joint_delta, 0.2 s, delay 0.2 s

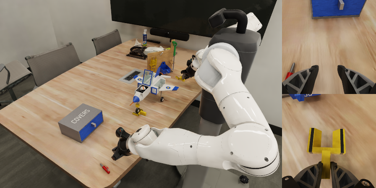R joints -28 12 -20 -129 121 -14 -39, 275 -397 50, 50 -19 -84, -61 -77 -20, 12. L joints 159 -37 -129 -117 -59 21 -9, 305 402 75, 69 -17 -70, -15 -98 9, 30. Camera -65 823 744, 42 -71 -56, -86 -51 0

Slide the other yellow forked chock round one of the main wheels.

R474507483484415512548488 L494471486600565418379501
